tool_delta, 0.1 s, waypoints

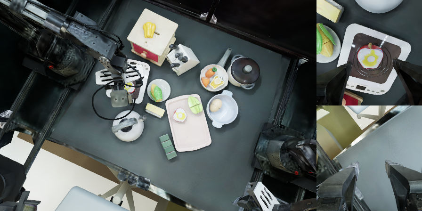R 248 550 -228, -49 82 -31, -53 1 85, 41. L -119 624 174, 3 99 -16, -99 0 -16, 66. Camera 721, 0 99 16, 100 0 0

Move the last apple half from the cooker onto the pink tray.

R500500500500500500501 L490500527499500499501
